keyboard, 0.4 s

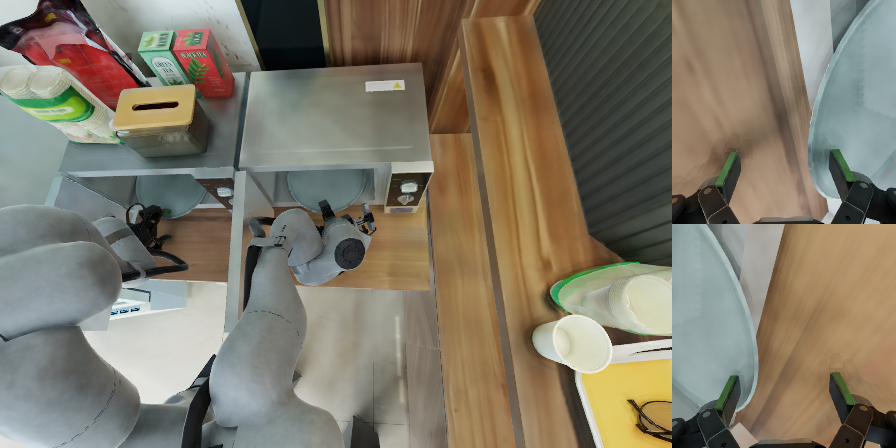R -93 915 335, -21 82 53, 33 57 -76, 85. L -631 918 342, 16 78 60, 22 -62 75, 84. Camera 956, -7 94 33, 100 8 0

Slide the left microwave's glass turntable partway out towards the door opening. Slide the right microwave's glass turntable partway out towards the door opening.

R> r3 s6 x1 L> r23 w10 x1
